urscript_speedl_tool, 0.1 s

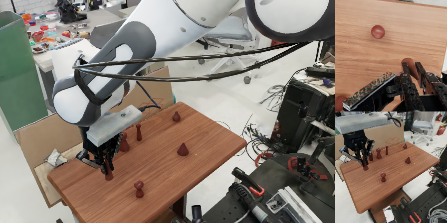R -162 592 536, 13 98 -11, -64 0 -77, 16. Camera 713, 0 60 80, 100 0 0

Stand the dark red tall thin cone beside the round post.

speedl(in_tool([-0.100, -0.055, -0.071, 0.07, -0.01, -0.54]), a=5)
rq_move(254)
